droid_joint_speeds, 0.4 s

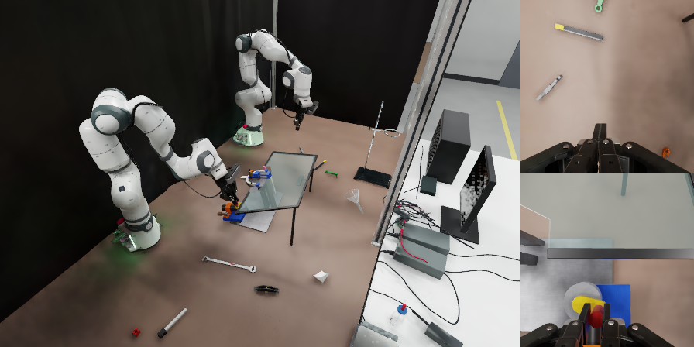R joints 49 -9 -4 -158 -62 162 92, 321 -211 149, 44 8 -89, 16 -99 -1, 17. L joints -35 -24 14 -143 7 117 -27, 381 401 281, -5 1 -100, 4 -100 -1, 1. Camera 954 -1103 1122, -39 70 -60, 88 48 0

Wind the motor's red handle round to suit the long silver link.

[0.02, -0.01, 0.08, -0.02, -0.01, -0.02, 0.10, 1.00, 0.00, 0.00, 0.00, 0.00, 0.00, 0.00, 0.00, 0.99]
